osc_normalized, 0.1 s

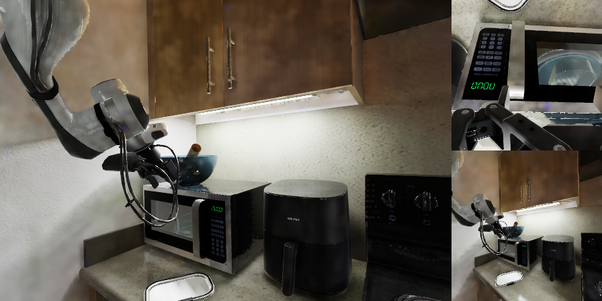R 584 144 310, 55 -10 -83, 18 98 0, 90. Camera 6 -293 425, 93 37 0, 37 -93 -2

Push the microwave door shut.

[0.000, 0.000, 0.000, 0.000, 0.000, 0.000, -1.00]
